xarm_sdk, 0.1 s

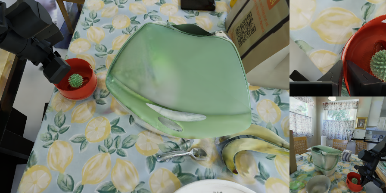R 295 113 67, 31 26 -92, 62 -78 -1, 3. Camera 519 -253 532, 4 45 -89, 100 -8 1
arm.set_servo_cartesian([295.0, 112.6, 67.1, -179.7, -23.8, 38.5])
arm.set_gripper_position(29)

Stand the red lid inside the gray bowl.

arm.set_servo_cartesian([301.5, 116.4, 72.1, -179.7, -23.7, 38.4])
arm.set_gripper_position(0)
